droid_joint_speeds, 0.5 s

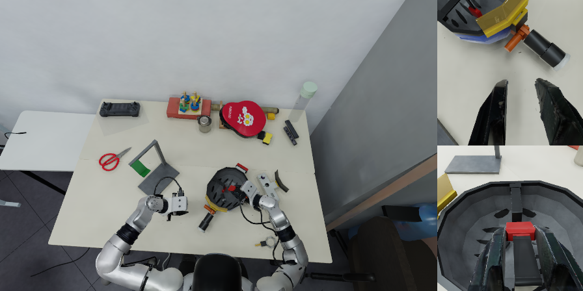R joints -46 -44 27 0 42 35 33, 370 -43 125, 45 79 -41, 87 -50 -1, 26. L joints -69 95 -60 -16 -53 20 -58, 269 146 153, 16 -64 -75, -99 -13 -11, 26. Camera 46 19 1061, 49 2 -87, 7 -100 2

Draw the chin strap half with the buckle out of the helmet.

[0.40, 0.19, -0.18, 0.13, -0.03, -0.73, 0.12, 0.87, -0.73, -0.71, -0.10, 0.45, 0.50, 1.03, -0.32, 0.63]
